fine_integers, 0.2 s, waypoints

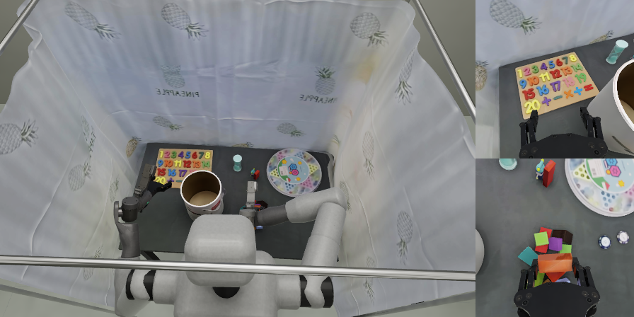R 401 -91 100, 54 -15 -83, -4 -99 15, 57. L 471 329 211, 79 -20 -58, -25 -97 -1, 72. Camera -121 -33 1366, 53 2 -85, 4 -100 0
40069,-9103,9985,28612,121,8459,5715,47084,32911,21092,26780,-3450,13862,7240

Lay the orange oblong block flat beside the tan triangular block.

39645,-11080,11399,29239,1665,6860,4290,47084,32911,21092,26780,-3450,13862,7240
